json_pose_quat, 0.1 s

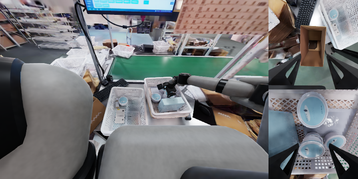R 514 -243 164, 8 0 -100, 99 9 8, 89. L 310 438 348, 30 -15 -94, -44 -90 1, 77. Base. Camera 64 62 677, 69 -1 -73, 0 -100 2
{"right": {"position": [0.514, -0.243, 0.164], "rotation": [0.031, 0.674, 0.738, 0.029], "gripper": 0.089}, "left": {"position": [0.310, 0.438, 0.348], "rotation": [0.042, 0.960, -0.220, 0.167], "gripper": 0.077}, "base": [0.000, 0.000, 0.000]}

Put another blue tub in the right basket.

{"right": {"position": [0.515, -0.239, 0.194], "rotation": [0.033, 0.674, 0.737, 0.032], "gripper": 0.090}, "left": {"gripper": 0.078}}
